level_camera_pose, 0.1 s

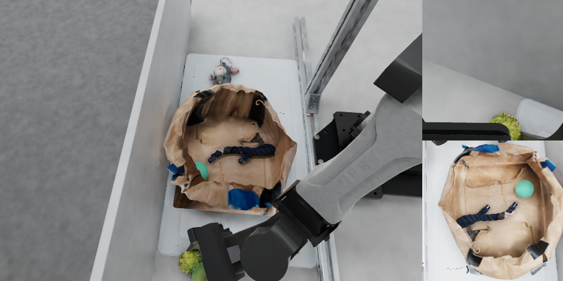R -23 540 16, -84 49 -26, -32 -4 95, 56. Camera 551, 0 89 46, 100 -1 0
R494635254416549474468496595056

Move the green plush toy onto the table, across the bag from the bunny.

R494635253417547471465497594016
